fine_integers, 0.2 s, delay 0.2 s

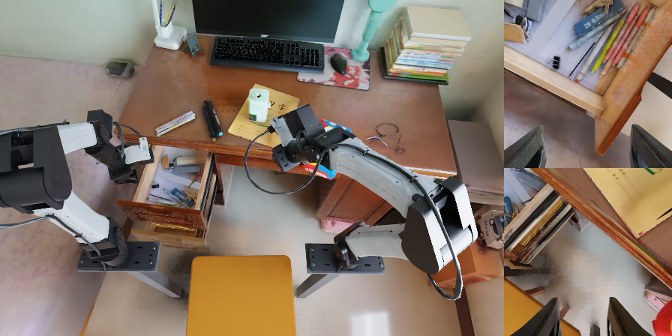R 258 -129 121, 42 34 -84, 57 -82 -5, 33. L 258 323 5, 11 -18 -98, -92 -38 -4, 56. Camera -190 -44 824, 50 -1 -87, 1 -100 1
25760,-12854,12085,-26994,-8280,-7735,3282,25809,32344,485,25284,-16930,2954,5607

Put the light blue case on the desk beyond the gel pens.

25230,-8547,8126,-26144,-9605,-7462,3178,25748,31437,-5285,22696,-20192,1840,5514
